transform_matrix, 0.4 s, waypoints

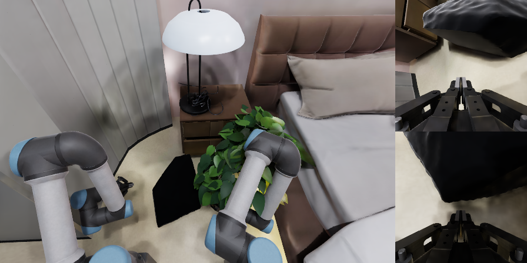R 381 -123 -23, 17 71 -68, 98 -15 8, 1. L 418 336 184, 55 -52 -65, -75 3 -67, 1. Camera -105 -23 1187, 68 -3 -73, -4 -100 0
right matrix: 0.043 0.985 0.167 0.381 0.684 -0.151 0.714 -0.123 0.728 0.083 -0.680 -0.023; gripper: 0.001
left matrix: -0.369 -0.746 0.555 0.418 -0.852 0.034 -0.522 0.336 0.370 -0.665 -0.648 0.184; gripper: 0.001

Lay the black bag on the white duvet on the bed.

right matrix: 0.040 0.984 0.172 0.369 0.685 -0.152 0.712 -0.034 0.727 0.089 -0.681 -0.017; gripper: 0.000
left matrix: -0.370 -0.745 0.555 0.418 -0.853 0.034 -0.521 0.336 0.369 -0.666 -0.648 0.185; gripper: 0.000
